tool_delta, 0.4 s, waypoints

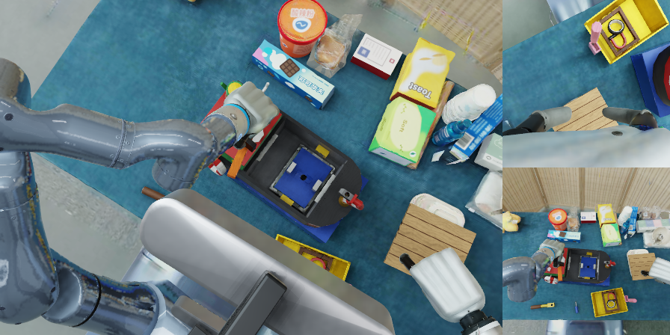R 311 844 -65, -14 99 -10, -56 0 83, 37, tips -15 99 120, -28 132 136, -31 81 85, -49 78 81, -63 79 64. L -12 820 191, -3 86 -50, 61 41 68, 10, tips 14 102 111, 35 116 132, 29 80 71, 47 78 67, 63 84 55. Camera 1083, 0 99 17, 100 0 0

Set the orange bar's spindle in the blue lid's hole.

R500500500500500500505t500500499i500499500r500500500 L405567573475502479490t500500501
